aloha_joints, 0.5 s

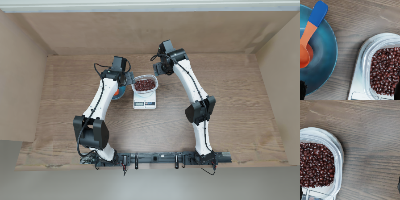R joints 23 135 139 -73 -4 9, 490 -44 193, 30 22 -93, 25 -96 -14, 80. L joints -10 106 90 -50 -3 -24, 436 178 178, 41 -2 -91, 22 -97 12, 79. Camera 38 26 912, 35 1 -94, -2 -100 -1
[-0.183, 1.847, 1.568, -0.873, -0.048, -0.425, 0.87, 0.396, 2.358, 2.429, -1.282, -0.077, 0.164, 0.87]

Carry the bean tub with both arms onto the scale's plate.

[-0.185, 1.824, 1.595, -0.879, -0.042, -0.429, 0.87, 0.397, 2.354, 2.430, -1.277, -0.078, 0.158, 0.87]
